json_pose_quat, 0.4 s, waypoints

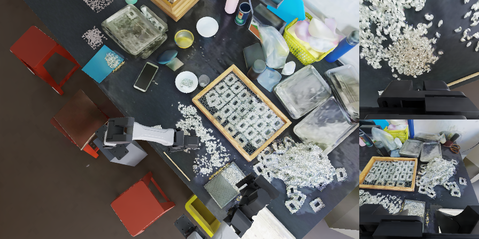R 336 -300 215, 74 2 -67, 3 -100 1, 74. L 195 88 20, -2 2 -100, -53 -85 -1, 1. Camera 141 -60 1320, 15 16 -98, 73 -68 0
{"right": {"position": [0.336, -0.300, 0.215], "rotation": [0.004, -0.915, -0.016, -0.404], "gripper": 0.074}, "left": {"position": [0.195, 0.088, 0.020], "rotation": [0.009, -0.960, 0.278, 0.012], "gripper": 0.001}}

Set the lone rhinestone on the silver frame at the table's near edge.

{"right": {"position": [0.336, -0.300, 0.214], "rotation": [0.004, -0.915, -0.016, -0.403]}, "left": {"position": [0.195, 0.144, 0.056], "rotation": [0.005, -0.963, 0.271, 0.006], "gripper": 0.000}}
